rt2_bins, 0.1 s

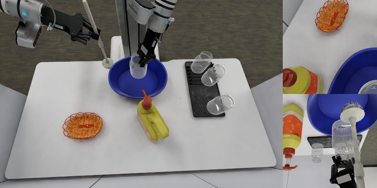R 314 -112 329, 8 91 -42, -100 8 0, 15. L 354 36 217, 35 -30 -89, -89 -42 -21, 6. Camera 648 13 650, -36 3 -93, 4 100 2

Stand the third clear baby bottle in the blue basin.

0 128 128 128 128 128 128 255 128 128 124 128 128 128 255
